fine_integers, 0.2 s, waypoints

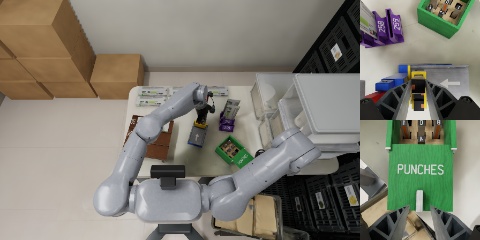R 218 -457 115, 25 23 -94, 67 -74 -1, 26. L 469 -185 189, -6 -27 -96, -95 31 -3, 18. Camera -91 -32 1212, 48 -1 -88, -1 -100 1
21752,-45698,11489,-27735,-10652,-4817,2576,46947,-18503,18891,17097,-23640,2776,1779

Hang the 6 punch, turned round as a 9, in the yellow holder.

21748,-45697,11588,-27671,-10713,-4893,2560,46912,-18526,16986,17078,-23673,2764,0
